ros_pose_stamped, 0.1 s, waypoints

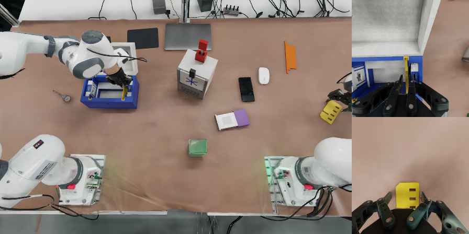R 340 -826 14, -2 0 -100, -67 -74 1, 85. L 434 326 111, 0 0 -100, -3 -100 0, 18. Camera -16 32 933, 31 2 -95, 0 -100 -2
right_pose: {position: {x: 0.3397, y: -0.8255, z: 0.0137}, orientation: {x: 0.933, y: -0.359, z: -0.009, w: 0.003}}
right_gripper: {position: 0.0846}
left_pose: {position: {x: 0.4336, y: 0.3264, z: 0.1107}, orientation: {x: -1.000, y: 0.013, z: 0.000, w: 0.000}}
left_gripper: {position: 0.0178}

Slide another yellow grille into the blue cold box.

right_pose: {position: {x: 0.3424, y: -0.8292, z: 0.0067}, orientation: {x: 0.935, y: -0.353, z: -0.002, w: -0.003}}
left_pose: {position: {x: 0.4342, y: 0.3261, z: 0.1113}, orientation: {x: -1.000, y: 0.013, z: 0.002, w: 0.001}}
left_gripper: {position: 0.0183}
